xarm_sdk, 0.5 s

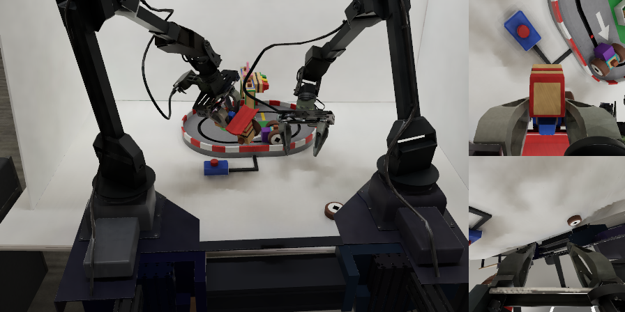R 227 -120 109, -69 19 -70, -46 -86 22, 66. L 253 60 181, 14 -35 -92, 76 -56 33, 31. Camera -723 124 713, 84 -6 -55, -7 -100 0
right.set_servo_cartesian([226.8, -120.1, 109.0, 162.6, 43.1, -40.0])
right.set_gripper_position(833)
left.set_servo_cartesian([252.8, 59.6, 181.1, 160.3, 10.9, 49.7])
left.set_gripper_position(392)

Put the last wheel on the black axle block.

right.set_servo_cartesian([136.5, -173.2, 74.9, 177.4, 32.3, 15.4])
right.set_gripper_position(850)
left.set_servo_cartesian([253.6, 60.5, 183.1, 160.2, 10.0, 49.4])
left.set_gripper_position(0)
